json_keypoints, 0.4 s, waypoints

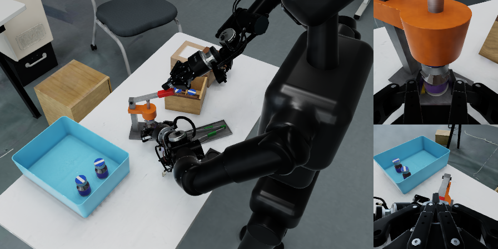R 453 5 245, 61 54 -58, 67 -75 0, 0. L 510 37 39, 75 -43 -50, -50 -86 0, 42. Camera -55 756 1068, 33 -58 -75, -86 -50 1
{"right": {"points": [379.7, -60.1, 314.3, 446.3, 12.8, 245.2, 459.6, -2.1, 245.3]}, "left": {"points": [420.3, 88.8, 99.4, 494.4, 9.8, 39.1, 525.8, 63.7, 39.3]}}

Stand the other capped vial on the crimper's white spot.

{"right": {"points": [379.7, -60.2, 314.2, 446.3, 12.8, 245.2, 459.6, -2.1, 245.3]}, "left": {"points": [422.5, 90.1, 98.5, 507.6, 29.9, 38.2, 517.6, 47.3, 38.3]}}
